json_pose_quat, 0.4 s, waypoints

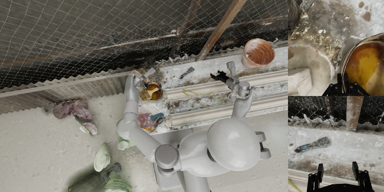R 501 -296 199, 74 21 -64, 23 -97 -6, 58. L 558 211 48, 20 -39 -90, -84 -55 5, 5. Camera 98 322 1357, 27 -5 -96, -17 -99 1
{"right": {"position": [0.501, -0.296, 0.199], "rotation": [0.074, -0.900, -0.092, -0.419], "gripper": 0.058}, "left": {"position": [0.558, 0.211, 0.048], "rotation": [0.126, 0.860, -0.458, 0.185], "gripper": 0.005}}

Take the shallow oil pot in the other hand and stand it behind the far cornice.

{"right": {"rotation": [0.075, -0.900, -0.093, -0.419]}, "left": {"position": [0.559, 0.214, 0.062], "rotation": [0.126, 0.860, -0.458, 0.187], "gripper": 0.000}}
